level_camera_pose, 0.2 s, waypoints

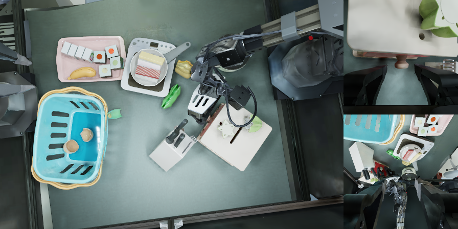R -289 465 109, 64 76 9, -15 1 99, 42. L 104 717 43, 13 79 -60, -51 -47 -72, 48. Camera 774, 0 100 7, 100 0 0
R428616277564576509485501599042 L526679261513579440449453428048

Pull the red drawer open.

R429617278563577509485500599044 L527679260514578439450452428048
